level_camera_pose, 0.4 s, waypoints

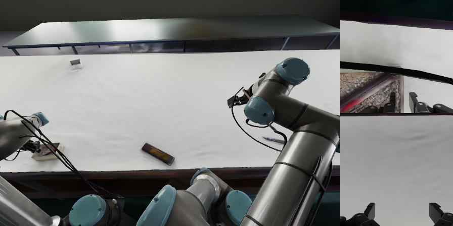R 326 476 486, -2 88 47, -100 -1 -2, 88. L -886 846 453, 0 100 -1, -99 0 -12, 25. Camera 888, -1 73 68, 100 1 0
R581619371498588547400499498088 L278712363500600499401500488025

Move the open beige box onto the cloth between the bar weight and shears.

L279714363500600499401500488024
